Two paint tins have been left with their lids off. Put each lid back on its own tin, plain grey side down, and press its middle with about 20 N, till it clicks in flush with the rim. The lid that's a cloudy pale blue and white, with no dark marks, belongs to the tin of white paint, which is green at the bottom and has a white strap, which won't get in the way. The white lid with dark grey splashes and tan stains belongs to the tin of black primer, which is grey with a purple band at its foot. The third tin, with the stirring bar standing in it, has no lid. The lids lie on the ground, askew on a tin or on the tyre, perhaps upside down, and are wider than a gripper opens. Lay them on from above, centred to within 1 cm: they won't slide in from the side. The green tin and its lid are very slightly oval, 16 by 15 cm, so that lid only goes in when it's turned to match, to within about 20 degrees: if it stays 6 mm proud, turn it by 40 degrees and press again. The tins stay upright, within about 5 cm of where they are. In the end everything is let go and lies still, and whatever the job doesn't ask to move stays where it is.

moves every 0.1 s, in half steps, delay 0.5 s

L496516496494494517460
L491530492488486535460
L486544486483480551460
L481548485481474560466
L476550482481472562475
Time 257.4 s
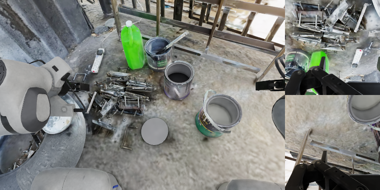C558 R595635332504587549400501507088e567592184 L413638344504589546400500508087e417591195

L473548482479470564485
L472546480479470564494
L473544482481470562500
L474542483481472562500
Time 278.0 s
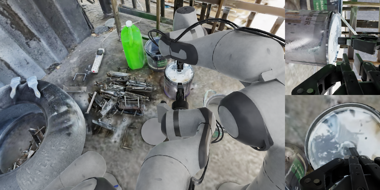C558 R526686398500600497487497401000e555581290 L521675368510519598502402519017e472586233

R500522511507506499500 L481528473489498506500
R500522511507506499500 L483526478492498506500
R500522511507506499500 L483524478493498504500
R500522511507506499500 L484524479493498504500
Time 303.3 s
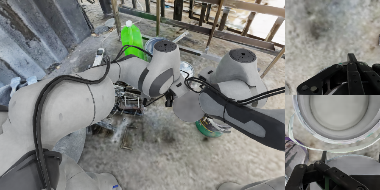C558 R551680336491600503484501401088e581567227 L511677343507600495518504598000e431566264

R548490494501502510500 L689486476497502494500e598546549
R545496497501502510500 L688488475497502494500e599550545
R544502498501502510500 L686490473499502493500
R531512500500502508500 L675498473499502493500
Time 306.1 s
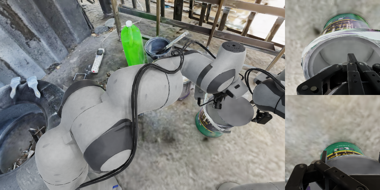C558 R601688331492600502478500403088e583567226 L561686341506599489526509596000e461582285

R528432491499506507460 L458426506504496504500
R531434488485522527462 L441420515504496504500
R525444488471536547472 L427426520503498506500
R517468491461548563482 L414442528
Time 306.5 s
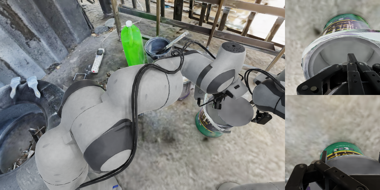C558 R601688331492600502478500402088e583567226 L561686340506599489526509596000e461582285

R513486501455550568492 L407460529
R511498511451550570500 L404470529
R511502520448550570500 L407472526
R513502524448550570500 L408470525
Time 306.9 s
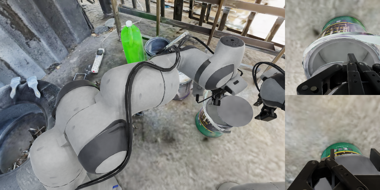C558 R604683330487599499472495404059e583568226 L558680343507599491524508597000e459580284

R516502527450550568500 L410468523
R519502527451550570500 L412466520
R520502525452550571500 L415466518
R517506525454550572500 L427470512
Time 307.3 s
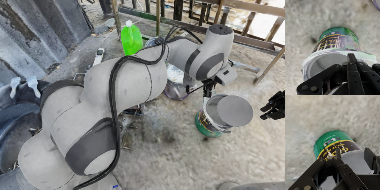C558 R607680325452587489454465419046e586566239 L548674350506599492523507597000e453577283

R513508527455552571500 L436474505
R502512530454552572500 L455482495
R492512534452554571500 L467488488
R482508535457548567500 L476490482
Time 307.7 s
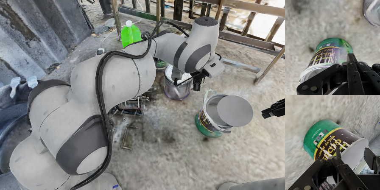C558 R607681325426566488452435442046e587568264 L539671356505600492524507597000e449575282

R478502537462542561500 L480492480
R466492537472530545500 L481492482
R456484536480522534500 L481492482
R445476536490514521500 L481490482
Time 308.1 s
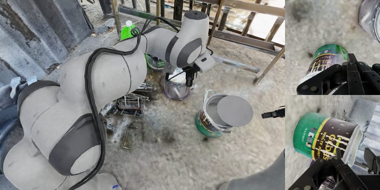C558 R608684325405531502470408475046e596581288 L531668361505600492524506597000e446573281

R437470539496508516500 L481490482
R451468533499506510500 L481490482
R463468529499504507500 L481490482
R479468524499504504500 L481490482
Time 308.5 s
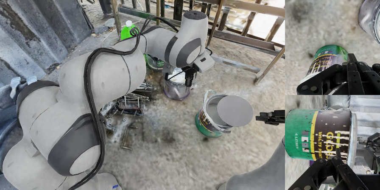C558 R605689326402508519492400497046e603591297 L531668361505600492524506597000e446573281

R487470524500506503500 L484490485
R490472524500506503500 L489492489
R490474521500506503500 L494496494
R490476521500506503500
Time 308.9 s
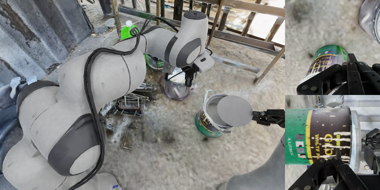C558 R598689328402502521498400500046e602592298 L530668360505600492524506597000e446573281

R490476521500506503500
R492476523 L501504499
R492476523
R492476523
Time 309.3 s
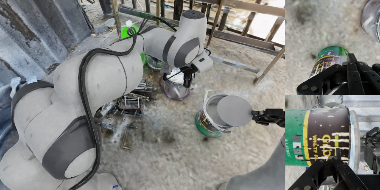C558 R597688329402502521498400500046e602591298 L528667359504600491524507597000e445572280

R492476523
R492476523
R492478517
R492484511
R494492506
R497498503
R497504503
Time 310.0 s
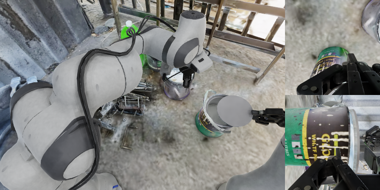C558 R597687329402501522499400500046e601591297 L528667358504600491524508597000e444572279

R497504503
R499504501
hold
hold
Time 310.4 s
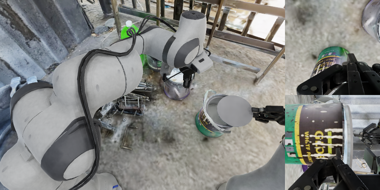C558 R596685331403500523500400500046e601589296 L528667358504600491524508597000e444572279

hold
R500502500499500499460
R500502500499500499460
R500500500500500500460
R500500500500500500469
R500500500500500500479
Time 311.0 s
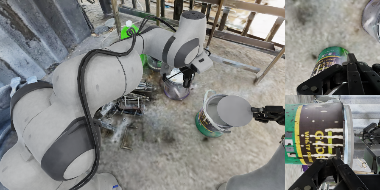C558 R596685331403500523500400500046e601589296 L528667358504600491524508597000e444572279

R500500500500500500489
R499498501500498500493
R499498501500498500493
R499498501500498500493
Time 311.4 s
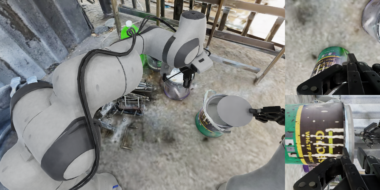C558 R596685331403500523500400500017e601589296 L528667358504600491524508597000e444572279

hold
hold
hold
hold
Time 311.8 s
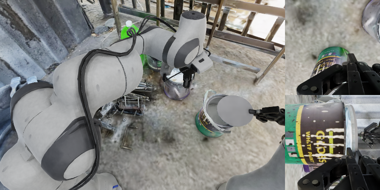C558 R596685331403501523499400500008e601589296 L528667358504600491524508597000e444572279

R503462500
R503428500499500501493
R496406499459500510493
R490396493422500519493
R480398486393500526493
R474404480380500531493
R470416479373498532493
R469426478369498534493
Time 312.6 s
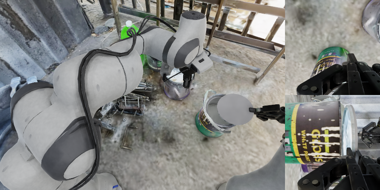C558 R596682333403501523500400503008e600587293 L528667358504600491524508597000e444572279

R466440480366506534493
R467454482372510531493
R473470482400510522493
R470478482397514522493
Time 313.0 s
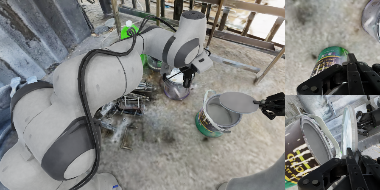C558 R595668333403502524511415551008e595578284 L528667358504600491524508597000e444572279

R469484483390518523493
R466494483380520525493
R466500483373520526493
R469512483369518534493
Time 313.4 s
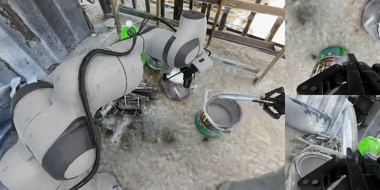C558 R591659333403502525522462590008e592573274 L528667358504600491524508597000e445572279

R474524483365516541493
R479544485365514546493
R487562487367512546493
R494576492369512545493
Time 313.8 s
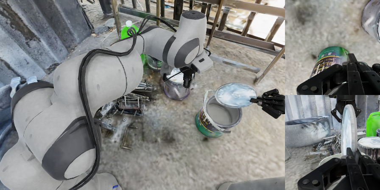C558 R587657333405507531532517593008e590568261 L528667358504600491524508597000e445572279

R500586497370512546493
R504594501405510533493
R504598501444506520493
R507572499472502512493
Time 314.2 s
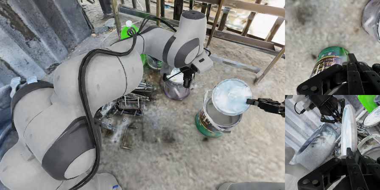C558 R584659332406509534529576558008e590567253 L528667358504600491524508597000e445572279

R510544499487500507493
R514518500496498507493
R517502503
R517496503
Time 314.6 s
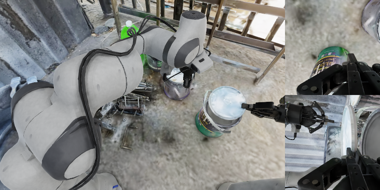C558 R583667332407511534514599508008e590568261 L528667358504600491524508597000e445572279

R514496503
R513498501
R510498501
R510498501
